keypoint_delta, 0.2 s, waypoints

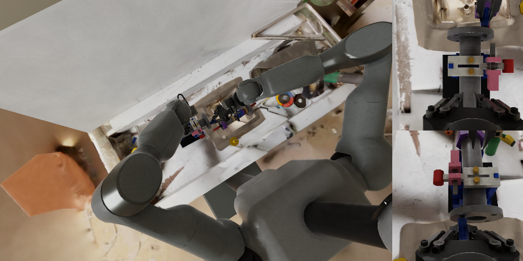R 95 924 223, -39 90 -21, -47 0 88, 16. L -51 889 182, 8 100 4, 48 0 -88, 20. Camera 1069, 0 98 18, 100 0 0

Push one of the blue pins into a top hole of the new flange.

R496501498497500503502500496 L500500500503500496498500504
